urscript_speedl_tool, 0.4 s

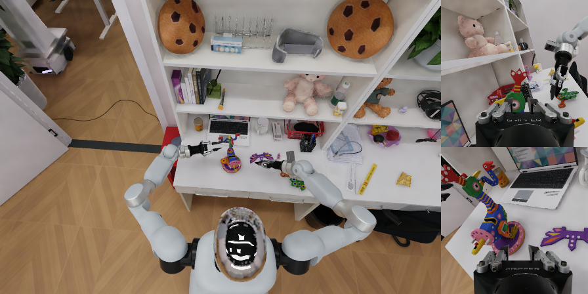R 221 1306 636, -68 60 43, 73 50 45, 35. L -11 1210 699, 98 3 21, 19 29 -94, 28. Camera 1442, -1 87 49, 100 1 0

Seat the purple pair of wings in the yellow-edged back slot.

speedl(in_tool([-0.017, 0.078, 0.014, -0.55, -0.07, -0.02]), a=5) # right
rq_move(166) # right
speedl(in_tool([-0.077, 0.029, -0.100, -0.26, -0.44, -0.20]), a=5) # left
rq_move(185) # left
